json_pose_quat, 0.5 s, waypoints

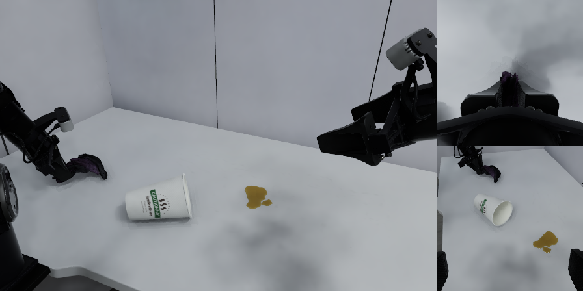R 224 -126 274, 26 85 -46, 95 -30 -1, 99. L 270 437 32, 33 -27 -90, 63 77 0, 17. Camera -227 -130 488, 81 32 -50, 37 -93 0
{"right": {"position": [0.224, -0.126, 0.274], "rotation": [0.311, -0.693, -0.501, -0.416], "gripper": 0.099}, "left": {"position": [0.270, 0.437, 0.032], "rotation": [0.207, 0.329, 0.919, -0.072], "gripper": 0.017}}

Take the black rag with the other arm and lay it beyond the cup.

{"right": {"position": [0.224, -0.126, 0.273]}, "left": {"position": [0.264, 0.435, 0.023], "rotation": [0.196, 0.323, 0.922, -0.080], "gripper": 0.000}}
